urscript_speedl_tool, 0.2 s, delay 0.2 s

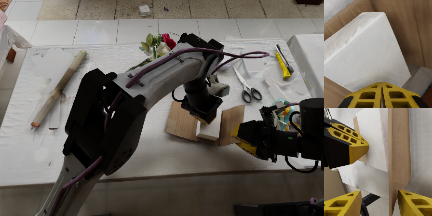R 216 472 145, -73 62 30, 57 79 -25, 39. L 147 505 208, 39 85 -36, 62 -53 -58, 0. Camera 556, 2 90 44, 100 -3 0

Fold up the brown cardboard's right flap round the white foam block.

speedl(in_tool([0.004, -0.001, -0.003, 0.00, 0.01, -0.01]), a=5) # right
rq_move(149) # right
speedl(in_tool([0.004, 0.008, -0.007, -0.03, 0.01, 0.00]), a=5) # left
rq_move(255) # left
